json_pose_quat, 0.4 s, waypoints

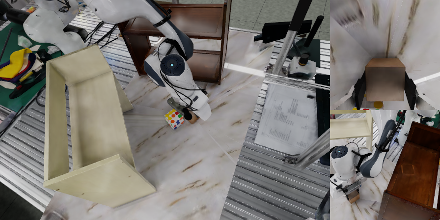R 639 -53 37, 5 16 -99, 94 -35 0, 59. Camera 857 -445 771, -38 40 -84, 88 45 -18
{"arm": {"position": [0.639, -0.053, 0.037], "rotation": [0.049, -0.819, -0.568, -0.068], "gripper": 0.059}}

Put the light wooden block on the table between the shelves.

{"arm": {"position": [0.647, -0.052, 0.035], "rotation": [0.049, -0.817, -0.570, -0.071], "gripper": 0.018}}
